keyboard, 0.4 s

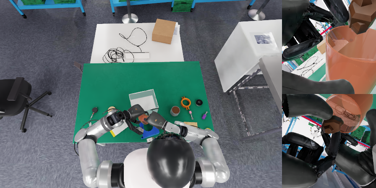R 27 974 249, -39 79 47, -74 -58 34, 20, tips 35 137 98, 44 136 144, 30 99 79, 7 105 80, -18 110 73. L -3 1004 273, 19 98 11, -72 21 -66, 58, tips 86 -115 113, 94 -154 139, 48 -91 76, 27 -99 79, 11 -103 74. Camera 1287, -2 91 42, 100 2 0

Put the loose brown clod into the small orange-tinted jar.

R> a5 f10 w6 x20 L> x41
